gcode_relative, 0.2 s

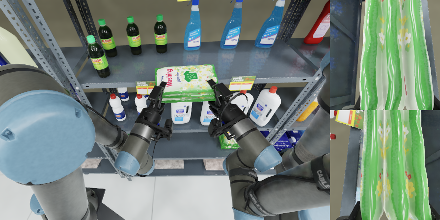R 372 -103 823, 84 51 17, -20 0 98, 77. L 360 60 821, 93 -32 17, 18 0 -98, 76. Camera -112 -3 1227, 67 10 -74, 9 -99 -5

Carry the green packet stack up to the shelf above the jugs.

T1 G91 G1 X11.7 Y-6.5 Z3.8 A0.4 B0.8 C0.1 S36.8
T2 G91 G1 X12.1 Y-6.3 Z4.5 A0.3 B0.4 C-0.3 S36.8
